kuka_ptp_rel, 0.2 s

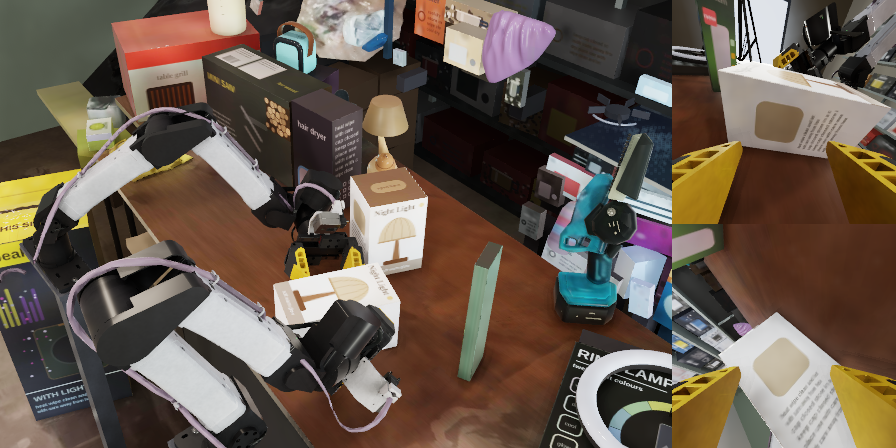R joints -11 65 10 15 -31 97, 276 -275 65, 75 38 -55, -65 24 -72, 89. L joints -32 146 91 27 79 14, 353 -107 58, -39 -92 -10, -90 36 23, 84. Camera -256 -856 884, 52 62 -59, 77 -64 0

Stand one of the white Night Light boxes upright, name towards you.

R: PTP_REL {A1 5.14, A2 1.79, A3 0.27, A4 3.26, A5 3.87, A6 3.59}
R: GRIP(88.5)
L: PTP_REL {A1 -1.69, A2 0.84, A3 1.06, A4 2.44, A5 -1.11, A6 -2.93}
L: GRIP(85.0)
